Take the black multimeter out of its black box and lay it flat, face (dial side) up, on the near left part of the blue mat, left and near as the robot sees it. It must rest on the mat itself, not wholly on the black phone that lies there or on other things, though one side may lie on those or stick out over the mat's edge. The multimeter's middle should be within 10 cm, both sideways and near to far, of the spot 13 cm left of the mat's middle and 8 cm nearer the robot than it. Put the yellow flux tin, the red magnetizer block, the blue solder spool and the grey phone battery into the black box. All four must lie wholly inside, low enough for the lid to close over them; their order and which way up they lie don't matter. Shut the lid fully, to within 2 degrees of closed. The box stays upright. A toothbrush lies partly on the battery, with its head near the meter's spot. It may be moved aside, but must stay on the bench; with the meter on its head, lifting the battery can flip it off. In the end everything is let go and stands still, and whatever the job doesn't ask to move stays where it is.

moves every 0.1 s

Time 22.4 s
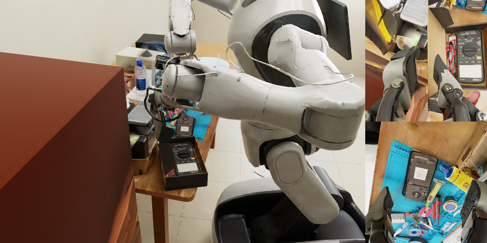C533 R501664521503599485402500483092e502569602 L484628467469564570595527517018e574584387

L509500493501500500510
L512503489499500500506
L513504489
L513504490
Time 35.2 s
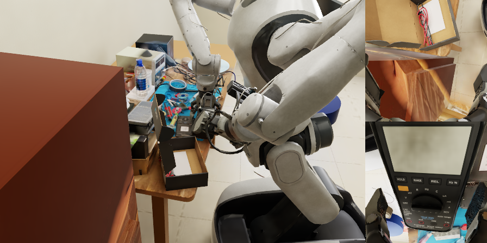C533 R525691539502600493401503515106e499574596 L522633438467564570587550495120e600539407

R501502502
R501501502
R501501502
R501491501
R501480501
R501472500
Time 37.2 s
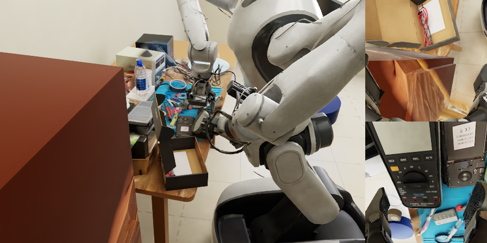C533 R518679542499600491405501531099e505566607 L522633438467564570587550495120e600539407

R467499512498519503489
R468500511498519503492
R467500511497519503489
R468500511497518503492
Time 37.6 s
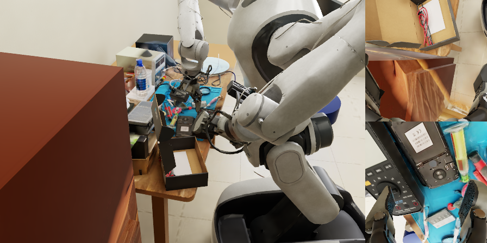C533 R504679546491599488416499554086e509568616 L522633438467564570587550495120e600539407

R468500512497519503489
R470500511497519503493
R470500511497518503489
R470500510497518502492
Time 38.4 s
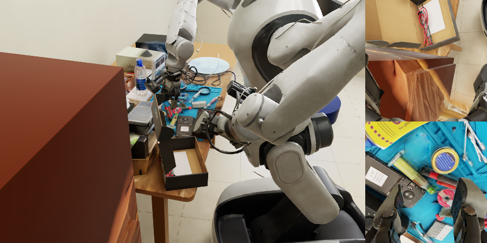C533 R484679553480597488445499583065e513573625 L522633438467564570587550495120e600539407

R490500505499507500500
R491500503499506501494
R491501503499506501494
R491501503499506501500
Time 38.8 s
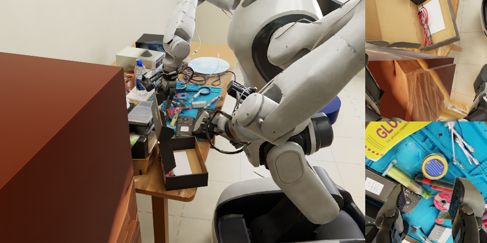C533 R480679555478597488452499588059e514575626 L522633438467564570587550495120e600539407

R493500502499505500500
R494500502499504500500
R494500502500503501500e498496497
R494500502500503500500e498495496
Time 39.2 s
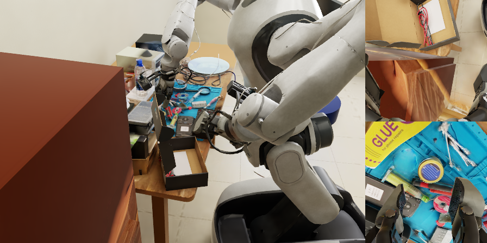C533 R478679556477597488457500590059e514575626 L522633438467564570587550495120e600539407

R493500503500503501500
R494499502500503501500
R498500501
hold
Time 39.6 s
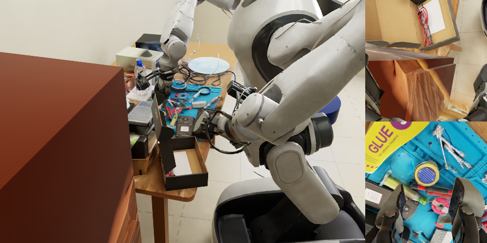C533 R476679556476596489460500591059e514575626 L522633438467564570587550495120e600539407

hold
hold
R501510500
R502521500
R503526500
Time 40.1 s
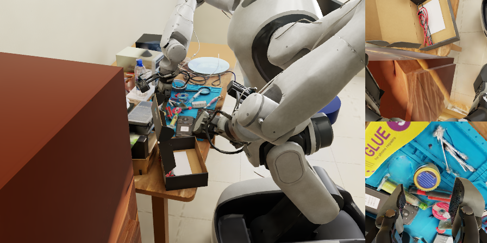C533 R476684556475596489460500592059e513577625 L522633438467564570587550495120e600539407

R504526501
R503520501e492502490
R503515501e492497489
R500508501
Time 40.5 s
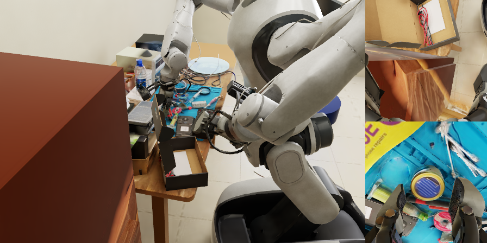C533 R477691556476596489460501592059e510580622 L522633438467564570587550495120e600539407

R498504500
R499502500500500500467
R501501500500500500467
R501500500500500500479
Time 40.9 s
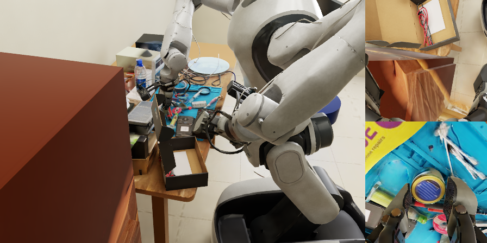C533 R477691556475596489460500592043e510579621 L522633438467564570587550495120e600539407

R501501500500500500484
R501501500500500500484
R501500500500500500484e499496497
R501495501e499491497
R501491501
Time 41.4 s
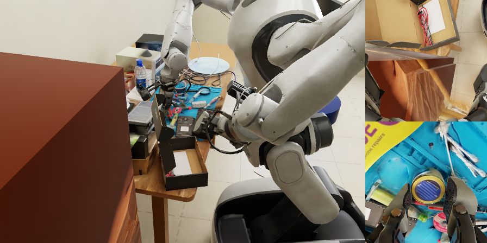C533 R477691556476596489460500592043e510578621 L522633438467564570587550495120e600539407

R499482500
R499477500
R498473500
R497471500
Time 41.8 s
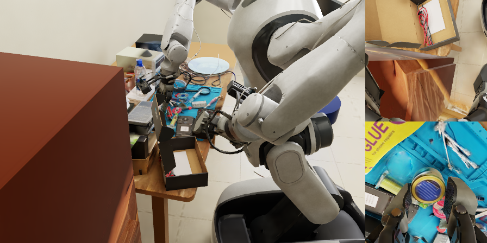C533 R478682556476597490460500592043e512573622 L522633438467564570587550495120e600539407

R497481499
R497492499
R499498500
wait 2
R506498497500494500490
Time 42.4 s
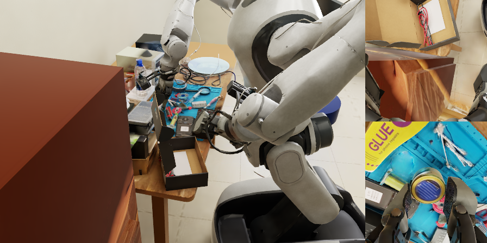C533 R477679556476596489458500591043e513570623 L522633438467564570587550495120e600539407

R513497493500487500490
R519497491500483500490
R520496491500481500490
R521496491501481500490
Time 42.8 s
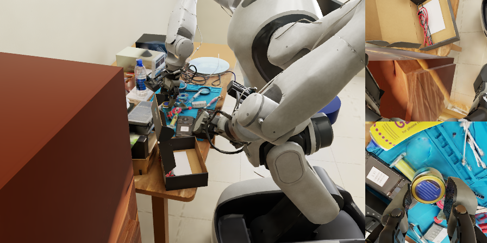C533 R484678552479596483440501580043e513567622 L522633438467564570587550495120e600539407

R521496490501481500490
R522496489500481500490
R521496491500481500490
R520497490501481500490
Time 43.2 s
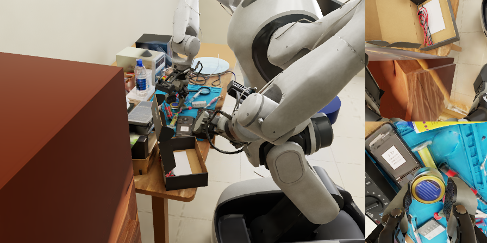C533 R494676547485596478419501558043e513562619 L522633438467564570587550495120e600539407

R519497488501481501490
R516497482500480500490
R513498478500480500490
R505499470500480501490
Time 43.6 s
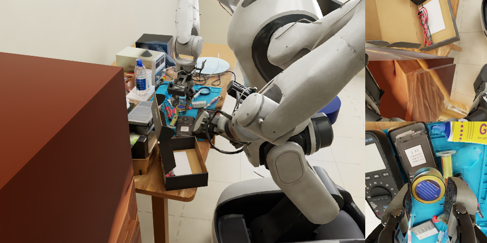C533 R500675540492596475406501533043e510560613 L522633438467564570587550495120e600539407

R503500465500480500490e483504472
R500501463501481500490e484506470
R500501462500482500490
R501501475500488501490
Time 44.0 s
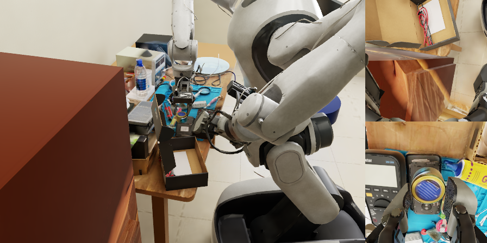C533 R500675526498596473400500508043e504561601 L522633438467564570587550495120e600539407

R501501476500488501490
R501501469500484500490
R500500473500488500490
R501501473500492500490
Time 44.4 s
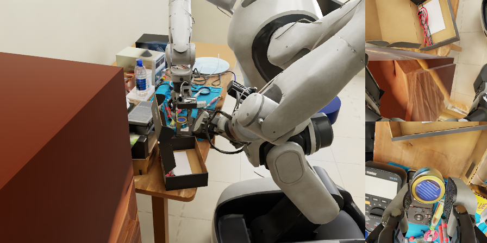C533 R501675516502596474400500492043e502562592 L522633438467564570587550495120e600539407

R503501468500493500490
R504500462500492500490
R504501475500494500490
R504501474e496510482
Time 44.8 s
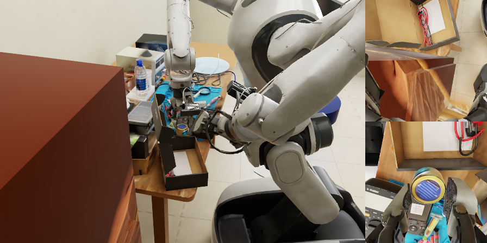C533 R501675504504597474401500483043e500564582 L522633438467564570587550495120e600539407

R505501469e496513477
R506500461
R505501474
R505501474
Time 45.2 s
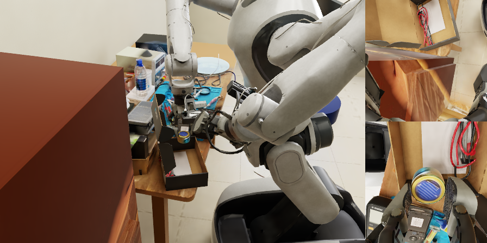C533 R503675493504596474401500483043e499568573 L522633438467564570587550495120e600539407

R505501469
R506500461
R505500474
R505500474
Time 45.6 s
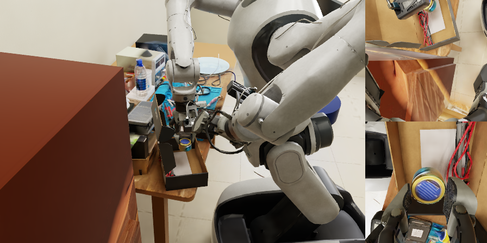C533 R504675481504597474401500483043e500571564 L522633438467564570587550495120e600539407

R505501468
R507500461
R506501474
R505509477
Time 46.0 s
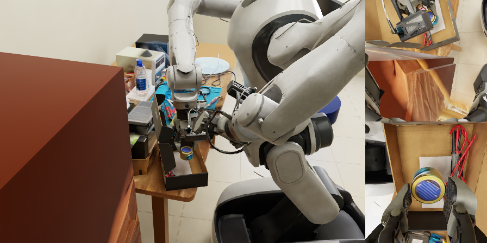C533 R505675470504596474401500483043e502574555 L522633438467564570587550495120e600539407

R505517473
R506517475
R505525488
R502534497
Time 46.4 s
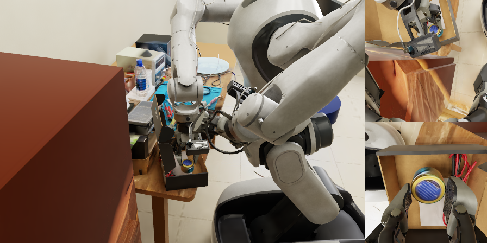C533 R506682461504596473401500483043e505581547 L522633438467564570587550495120e600539407

R503525501
R503514500
R501510499
R501510501
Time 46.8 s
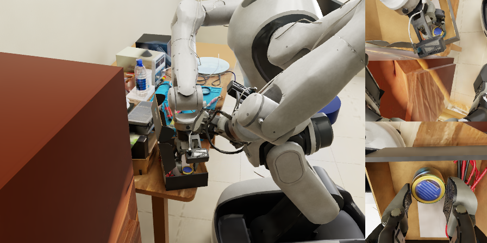C533 R506689462504596474401500483043e505586545 L522633438467564570587550495120e600539407

R502507500e503499495
R501503500500499500514e503497495
R499501500500498501512
R499500500500499500509
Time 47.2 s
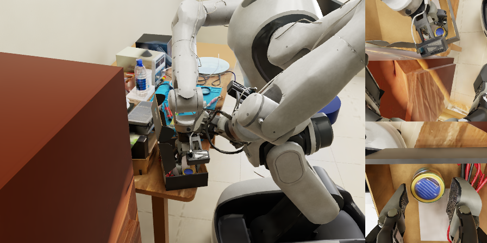C533 R507691462505596474402500482053e506586544 L522633438467564570587550495120e600539407

hold
hold
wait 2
R500488500
R500477500
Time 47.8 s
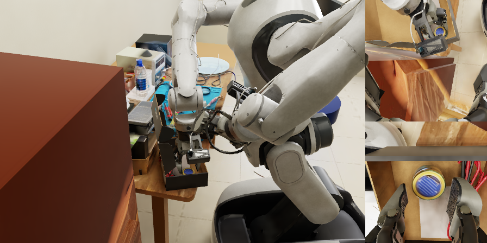C533 R507688462506597474402501482053e506584545 L522633438467564570587550495120e600539407

R498467499
R497463500
R497476499
R498491499
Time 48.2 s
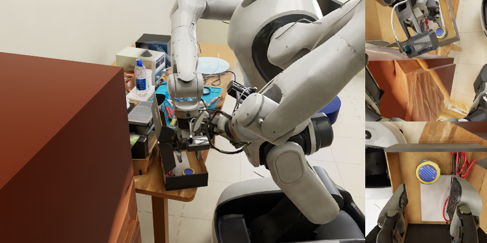C533 R507678462505596474402501482053e505577547 L522633438467564570587550495120e600539407

hold
hold
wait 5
R498499514502500501500
R496499529503500501500
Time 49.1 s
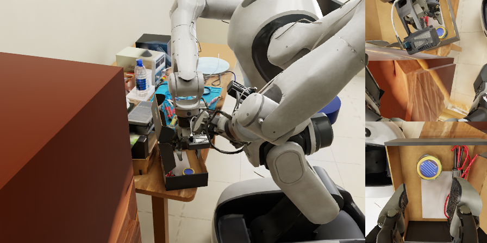C533 R507678465505597475402500482053e504576549 L522633438467564570587550495120e600539407

R495499530
R494500532503501501500
R495499535504500501500
R494499538504500501500
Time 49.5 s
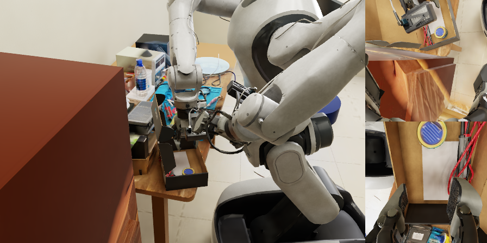C533 R505677478504598479402500482053e502571557 L522633438467564570587550495120e600539407

R495500526e495496519
R496500526503500500500e495497519
R497500532503500500500
R496499537504500501500
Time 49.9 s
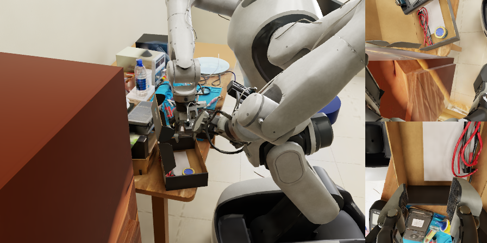C533 R504677490503599484402500482053e500569565 L522633438467564570587550495120e600539407

R495499527
R496499526502501500500
R496500533503501500500
R495500539503501501500
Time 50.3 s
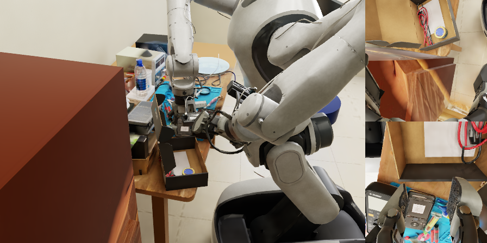C533 R502677502503599487401500483053e500565572 L522633438467564570587550495120e600539407

R496500526
R496500526502503500500
R496500532501505500500
R496501538501506500500
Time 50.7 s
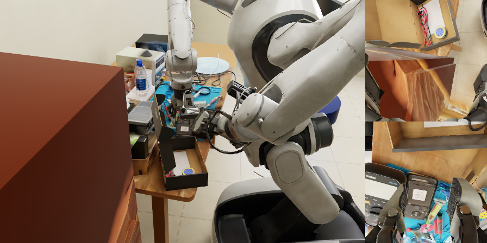C533 R501677512502599489401500486053e500562580 L522633438467564570587550495120e600539407

R497501527501504500500
R497501526500506500500
R497501532499508500500
R498501539500510500500e506501539
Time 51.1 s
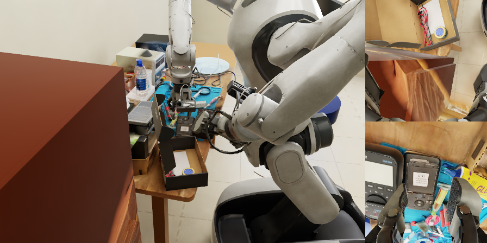C533 R500677526500599489400500497053e502560591 L522633438467564570587550495120e600539407

R498500527500507500500e505502528
R499501526499507499500
R498501532499509500500
R498502538499511500500
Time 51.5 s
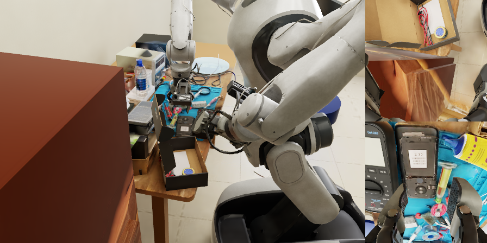C533 R499677538499599488400500509053e505560603 L522633438467564570587550495120e600539407

R499501526499507500500
R499501526499508500500
R499501532499511500500
R499502539499513500500
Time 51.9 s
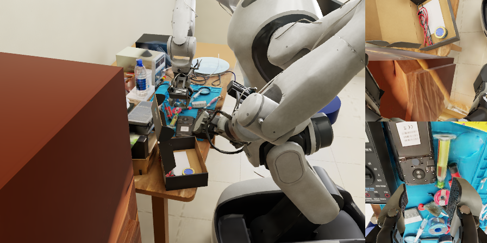C533 R499678548498599487402500520053e510560613 L522633438467564570587550495120e600539407

R499501524499508500500e515505526
R501501524499510500505e516506526
R502502530499514500505
R502502530499513500500
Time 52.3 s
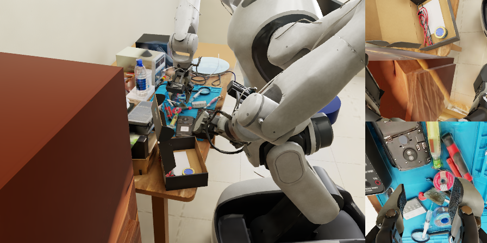C533 R499678561495599486407500537057e519562626 L522633438467564570587550495120e600539407

R502502529499514501500
R502502534499517501500
R503502525499512500500
R502501525499512500507
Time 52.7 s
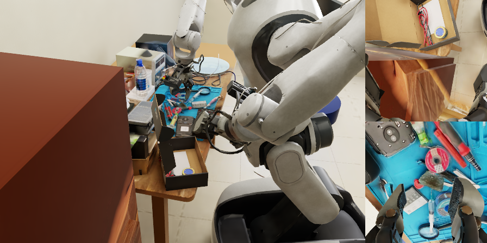C533 R499679572491599486416500554059e528564635 L522633438467564570587550495120e600539407

R502501532500516500507
R502502525500513500500e529513522
R502501522499511500500e530515521
R502501524498513500500
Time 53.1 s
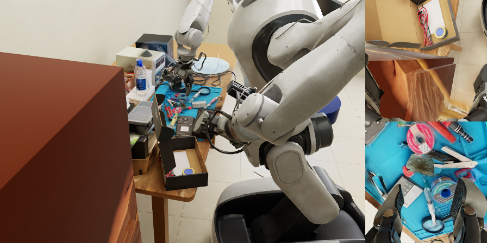C533 R500680583489599488427500568064e539568643 L522633438467564570587550495120e600539407

R501502524499513501500
R500501514499507501500
R501500511499505500507
R501500513500506500507
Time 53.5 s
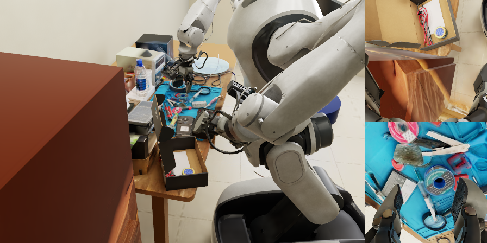C533 R500680590487598488435500576068e548570647 L522633438467564570587550495120e600539407

R500501513500506500505
R500501511500505500500
R500500509500505500500
R500500507500504500500
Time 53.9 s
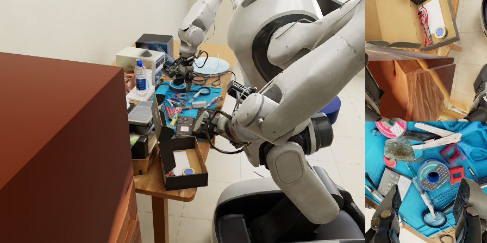C533 R501680593486598489441501581071e551570648 L522633438467564570587550495120e600539407

R499501507
R500501507500503500500
R501501507500503500500
R500500507501502500500
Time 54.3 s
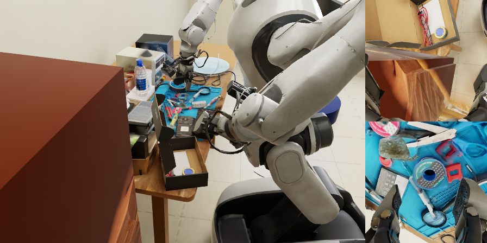C533 R501680595486598489444501583071e552569648 L522633438467564570587550495120e600539407

R500500504
R500500502
hold
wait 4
R501510501
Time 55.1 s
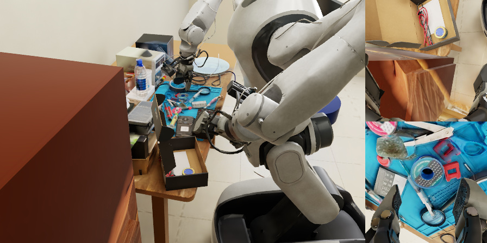C533 R500681596485598490444500583071e552569648 L522633438467564570587550495120e600539407

R501519501
R502523499
R503522498
R503518499
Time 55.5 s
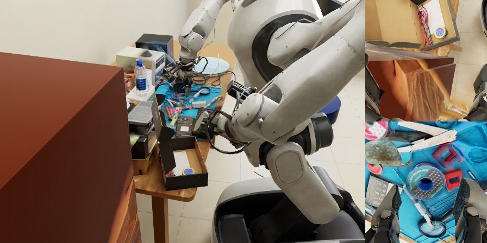C533 R500688596485598490444500583071e551577649 L522633438467564570587550495120e600539407

R503514499
R501509500e502510502
R501506500e503507501
R501503499499501500466
